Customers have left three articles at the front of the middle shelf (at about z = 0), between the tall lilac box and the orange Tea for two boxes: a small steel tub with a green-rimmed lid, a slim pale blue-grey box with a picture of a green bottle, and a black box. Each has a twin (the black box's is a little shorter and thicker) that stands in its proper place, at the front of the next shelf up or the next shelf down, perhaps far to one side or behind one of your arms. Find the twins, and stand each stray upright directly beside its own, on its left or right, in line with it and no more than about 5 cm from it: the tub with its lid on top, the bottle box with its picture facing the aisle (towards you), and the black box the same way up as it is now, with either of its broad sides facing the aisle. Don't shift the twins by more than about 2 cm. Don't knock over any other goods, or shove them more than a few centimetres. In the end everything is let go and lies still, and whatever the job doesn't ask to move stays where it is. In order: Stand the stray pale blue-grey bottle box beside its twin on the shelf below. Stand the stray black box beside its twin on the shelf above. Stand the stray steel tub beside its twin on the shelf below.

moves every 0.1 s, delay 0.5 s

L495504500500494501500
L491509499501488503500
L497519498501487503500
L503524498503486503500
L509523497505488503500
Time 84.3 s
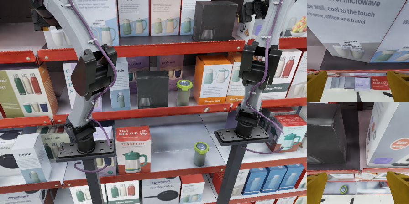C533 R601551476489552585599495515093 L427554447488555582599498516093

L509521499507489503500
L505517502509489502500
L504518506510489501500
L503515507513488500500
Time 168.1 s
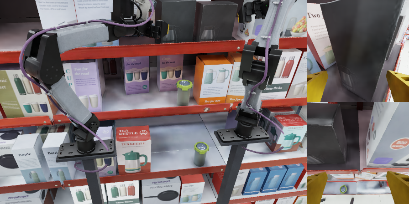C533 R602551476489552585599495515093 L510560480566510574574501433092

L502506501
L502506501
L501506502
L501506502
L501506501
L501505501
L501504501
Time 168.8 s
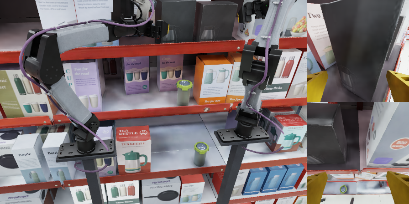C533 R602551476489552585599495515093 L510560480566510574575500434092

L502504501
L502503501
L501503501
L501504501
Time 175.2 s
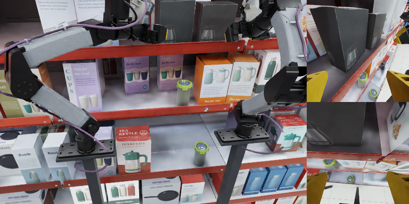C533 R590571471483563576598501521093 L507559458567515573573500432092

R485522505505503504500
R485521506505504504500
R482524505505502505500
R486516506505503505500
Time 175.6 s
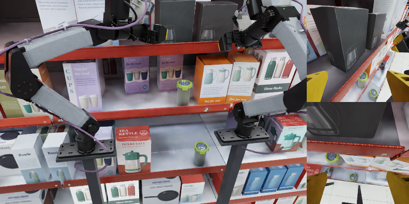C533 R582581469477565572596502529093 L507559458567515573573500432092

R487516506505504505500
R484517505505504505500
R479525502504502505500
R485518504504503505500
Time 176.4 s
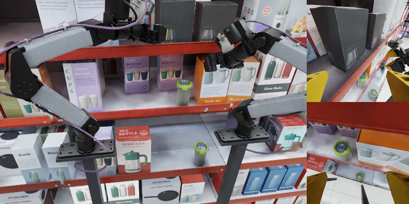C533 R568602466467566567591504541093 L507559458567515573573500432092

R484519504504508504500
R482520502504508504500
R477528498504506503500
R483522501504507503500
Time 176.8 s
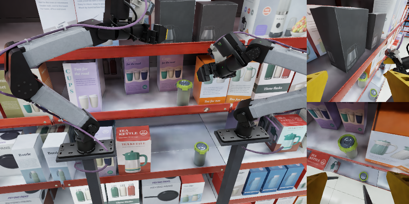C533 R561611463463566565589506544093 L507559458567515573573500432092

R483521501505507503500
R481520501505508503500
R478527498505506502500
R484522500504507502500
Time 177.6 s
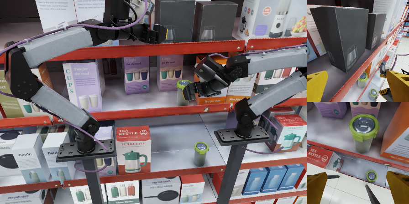C533 R549630458466568565590503544093 L507559458567515573573500432092

R497506516505506500500
R501502516505506500500
R504501515505505498500
R506502516505506497500
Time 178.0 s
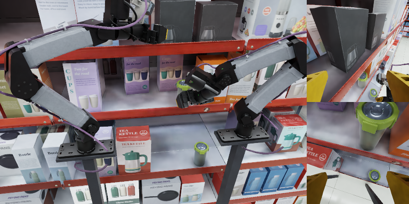C533 R544637459469569565591502540093 L507559458567515573573500432092

R507502515504505496500
R507501515504505496500
R506499515504504496500
R505499512504503497500
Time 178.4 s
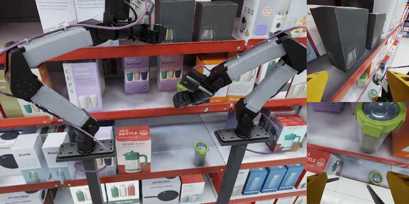C533 R542639463471568567593504536093 L507559458567515573573500432092

R503498509504502497500
R502497506503501498500
R502498506503501498500
R503498506503502498500
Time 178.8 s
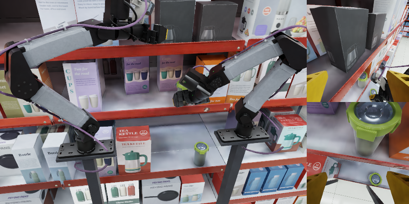C533 R544640466475568569595502532093 L507559458567515573573500432092

R502498505503502498500
R503498505503502498500
R503498505503502498500
R502498505503501498500
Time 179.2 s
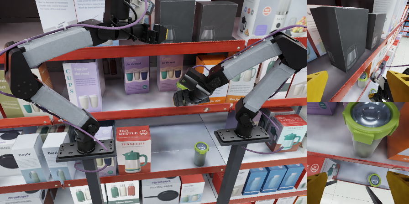C533 R544640467476568569595502532093 L507559458567515573573500432092

R502498505503502498500
R502498505503501498500
R503498505503502498500
R503497505503502498500
R503497505503502498500
R503497505503502498500
R503497505503502498500
R503497505503502498500
R503497505503502498500
R502497504503501498500
R502497504
R501497502
R500497502
R500498501
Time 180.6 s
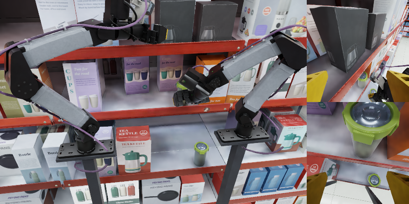C533 R544640467477568569595501531093 L507559458567515573573500432092

R500498501
R500498501
R500498501
R497497508501502501500
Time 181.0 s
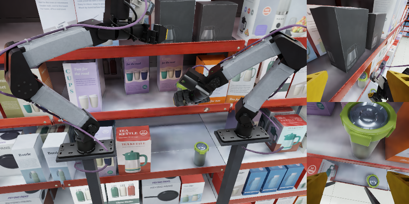C533 R544640468478567571595499531093 L507559458567515573573500432092

R494497516501504502500
R494498522501506502500
R493498525501507503500
R492497525501507503500
R492497524501506503500
R492497516500504503500
R492497514500503503500
R493497513500503502500
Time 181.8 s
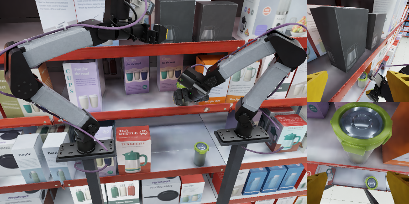C533 R545641474484567572597497524093 L507559458567515573573500432092

R493498514500503502500
R494499511
R495499509500501502500
R495499509499501502500
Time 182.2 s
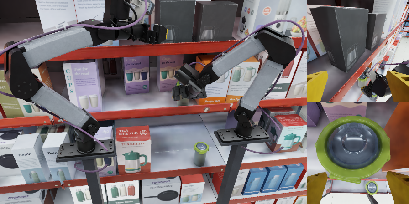C533 R545640480489567574599497517093 L507559458567515573573500432092

R494499509499502502500
R493499510499502502500
R494500507
R495500504
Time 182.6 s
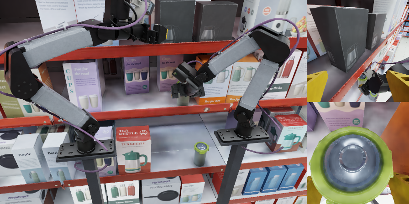C533 R545641484493567574599497513093 L507559458567515573573500432092

R495499501
R494499500499499503500
R494499500499499503500
R494499500
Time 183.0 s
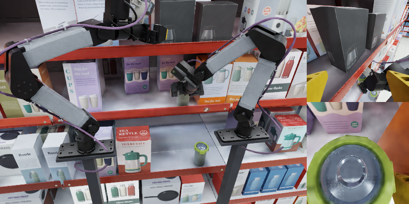C533 R545640487495567574599496510093 L507559458567515573573500432092

R494500500
R494500500
R495500500
R495500500
R495500500
R495500500
R495500500
R495500500
R495500500
R496501499
R498501499
R499502499
hold
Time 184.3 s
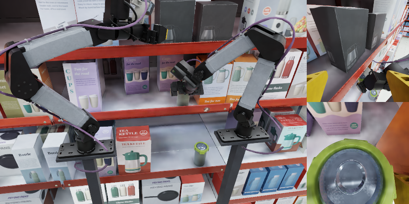C533 R544640487495566575600497509093 L507559458567515573573500432092

hold
hold
hold
hold
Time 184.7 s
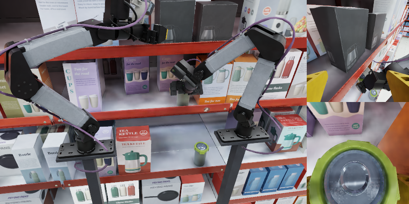C533 R543640487493567574599499510093 L507559458567515573573500432092

R500501499500500500460
R500501500500500500460
R500501500500500500460
R500501500500500500460
R501501500500500500460
R501501500500500500460
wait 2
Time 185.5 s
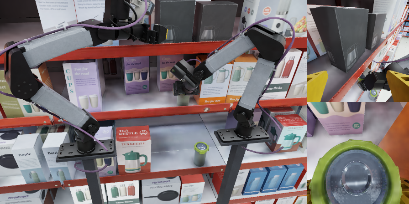C533 R543640487493567574599499510061 L507559458567515573573500432092

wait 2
R506494498503501497490
R510486497505503495490
R511475495508503495490
R511464494511503496490
R504458494512501500490
R497456495512500504490
R498466498509501503490
R501475500507502501490
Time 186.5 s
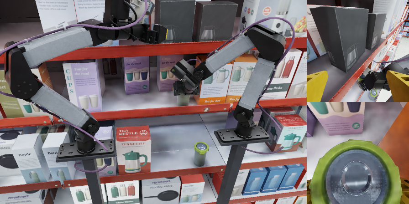C533 R544640487494567574599497510061 L507559458567515573573500432092

R504481501506503500490
R505483500505503499490
R505483501505503500490
R504483501505503500490
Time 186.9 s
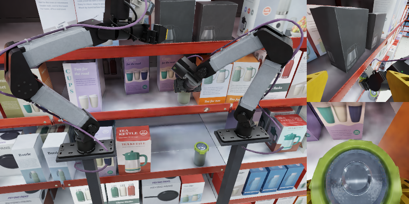C533 R543632485491561578599499512061 L507559458567515573573500432092

R504482501505503500490
R504482501505503500490
R503482501505503500490
R503483501506503500490
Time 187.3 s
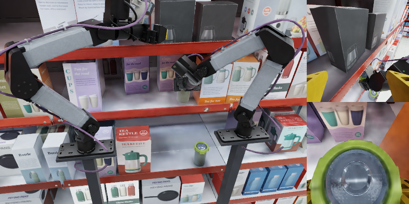C533 R543632485491561579599499512061 L507559458567515573573500432092

R503483501506503501490
R503483501505502501490
R503484500505502501490
R503484500505502501490
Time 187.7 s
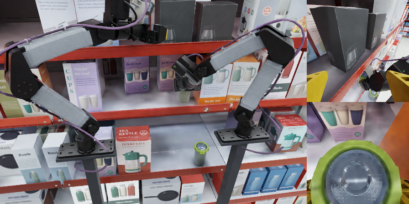C533 R543632485491561578599498512061 L507559458567515573573500432092

R503484500505502501490
R503484500505502501490
R503484500505502501490
R503485501505502500490
R503490501503502500490
R502494501
R501497500
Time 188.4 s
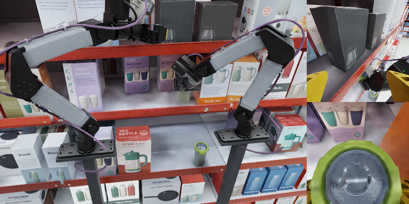C533 R543631485491561579599499512061 L507559458567515573573500432092

R501497500
R500497501
R500496501
R500496501
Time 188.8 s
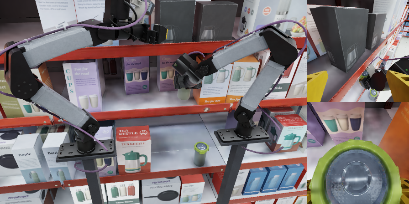C533 R544628485492558581599499511061 L507559458567515573573500432092

R507499490500503499490
R514502480499506498490
R514502467498505497490
R514502460498504497490
R513501470499504498490
R511498470499504500490
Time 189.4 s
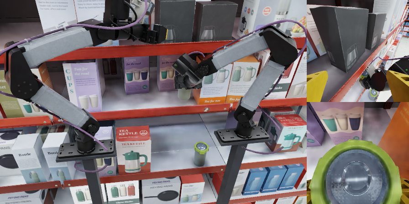C533 R544628485493558581599498511061 L507559458567515573573500432092

R509497468500504501490
R506496473
R501503473499502503490
R499510474499503504490
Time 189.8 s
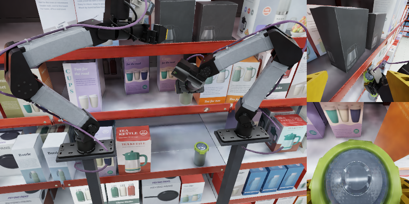C533 R544629473492560580599497512061 L507559458567515573573500432092

R496514473499502503490
R493525479498503503490
R495534488498506503490
R493542492498506504490
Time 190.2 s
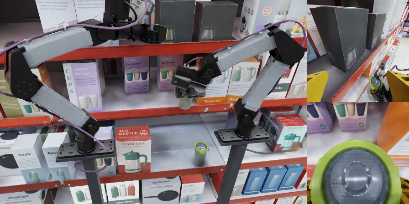C533 R542627463487560579599504513061 L507559458567515573573500432092

R495538494498505503490
R501543496498505502490
R504547498498506501490
R507555498497506499490
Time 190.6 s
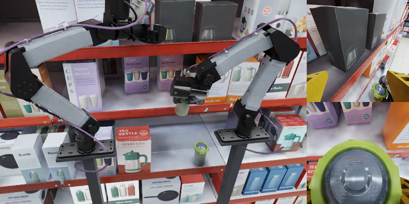C533 R539632455484562577599509513061 L507559458567515573573500432092

R508547499497505498490
R509546499497505498490
R510548499497506498490
R515556499496507496490
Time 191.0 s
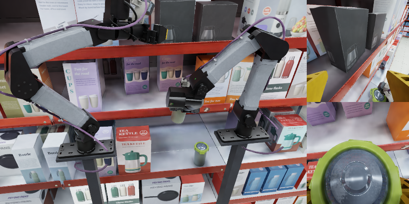C533 R536642454484562577599515509061 L507559458567515573573500432092

R517548499496506496490
R518547499496506496490
R518548500496507496490
R520556500496507493490
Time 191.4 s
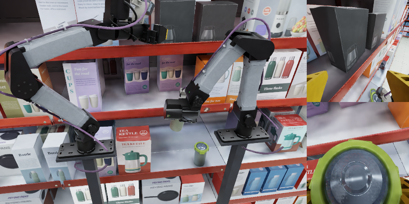C533 R535654454487562577599516504061 L507559458567515573573500432092

R520546500497506494490
R516544502497505494490
R512544504497504495490
R513551506497504493490
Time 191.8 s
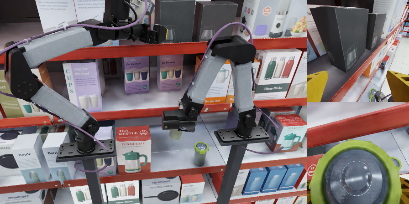C533 R536666453491564577599515499061 L507559458567515573573500432092

R516540506497504493490
R517539509497503493490
R516540513498503493490
R519548517498502490490
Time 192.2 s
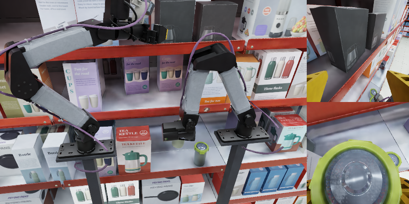C533 R538679453496565576599511496061 L507559458567515573573500432092

R523550519498502489490
R524549519497501490490
R522545517497501491490
R523544513497501491490
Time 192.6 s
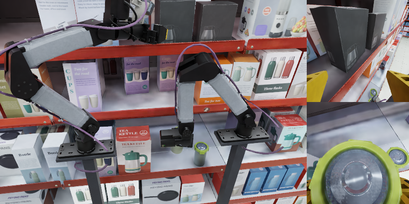C533 R538690456499565576599511492061 L507559458567515573573500432092

R524541507497501491490
R525535503497501492490
R528531500497501491490
R529527499497501491490
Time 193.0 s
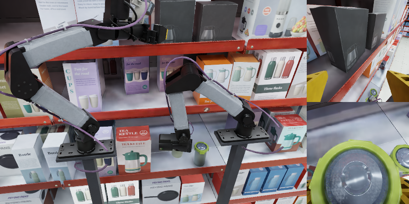C533 R540704462505566575599506488061 L507559458567515573573500432092

R529526499497501491490
R530522498497501491490
R530520498497501491490
R530519498497501490490
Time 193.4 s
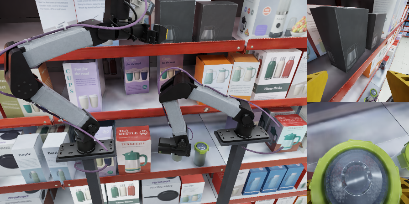C533 R541713465506566575599506487061 L507559458567515573573500432092

R530519498497501490490
R531519498497501490490
R532518498497501490490
R532516498497501490490
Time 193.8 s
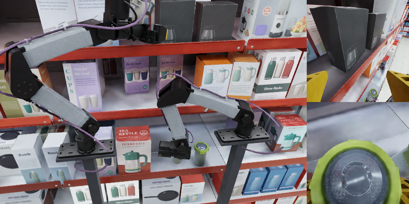C533 R541717465506566575599506487061 L507559458567515573573500432092

R531513498497501490490
R530511498497501491490
R530510498497501490490
R530510497497501490490
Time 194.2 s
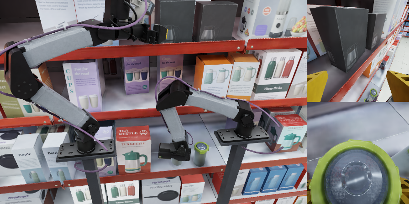C533 R541720465506566575599506487061 L507559458567515573573500432092

R531510497497501490490
R531510497497501490490
R532510497497501490490
R532510497497501490490
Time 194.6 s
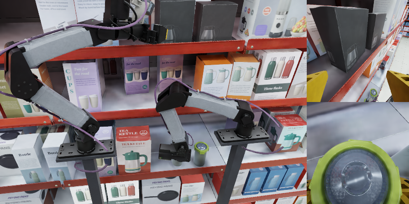C533 R541721465506566575599506487061 L507559458567515573573500432092

R532510497497501490490
R532510497497501490490
R532510497497501490490
R527509498497501491490
R521505498497501493490
R514502498498500495490
R511501498498500495490
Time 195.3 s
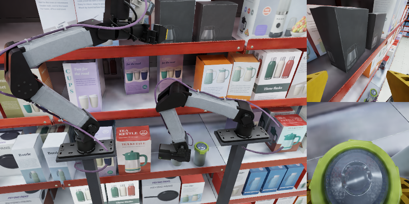C533 R542721465507566575599505487061 L507559458567515573573500432092

R511501498498500495490
R511501498498500495490
R511501498498500495490
R511501498498500495490
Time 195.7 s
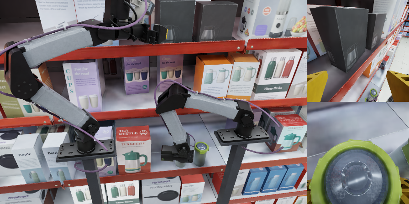C533 R546723465510566574599502485061 L507559458567515573573500432092

R511501498498500495490
R511501498498500495490
R510501498498500496490
R506500498
R502500498
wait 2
R500500499500500499522
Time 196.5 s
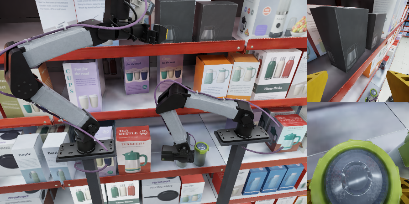C533 R548724465512567573599499485061 L507559458567515573573500432092

R498499499500500500522
R498499499500500500520
R495499500
R494498493500498503500
